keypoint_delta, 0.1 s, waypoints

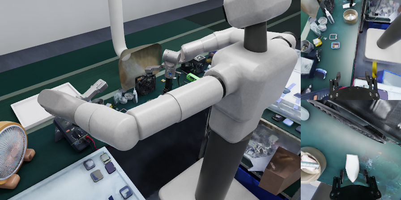R 101 818 1061, -5 100 2, 43 0 90, 56. L -206 695 706, 40 79 47, 75 1 -66, 70. Camera 847, 0 63 78, 100 0 0

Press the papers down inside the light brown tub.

R499510500499500494504500501 L500500500504500498497500503
